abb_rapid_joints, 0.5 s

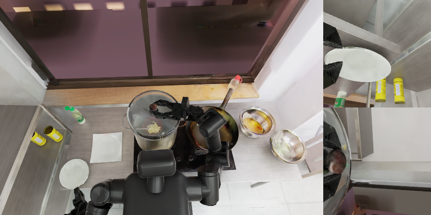R joints -35 -21 0 -136 -48 74 37, 428 11 607, 29 95 -13, 96 -30 0, 46. L joints 68 19 24 -106 139 -6 -10, 89 559 89, 67 42 -62, 52 32 79, 27. Camera -111 -30 1524, 51 -1 -86, -4 -100 -1
T_ROB_R: MoveAbsJ [-35.2,-21.5,0.1,-135.7,-48.4,73.6,37.0], vmax, fine, tool0;
T_ROB_R: g_MoveTo 45.9;
T_ROB_L: MoveAbsJ [68.2,18.9,23.6,-105.6,139.4,-6.1,-9.9], vmax, fine, tool0;
T_ROB_L: g_MoveTo 26.8;

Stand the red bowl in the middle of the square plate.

T_ROB_R: MoveAbsJ [-35.3,-21.6,0.0,-135.5,-48.4,73.1,37.1], vmax, fine, tool0;
T_ROB_R: g_MoveTo 1.2;
T_ROB_L: g_MoveTo 27.8;
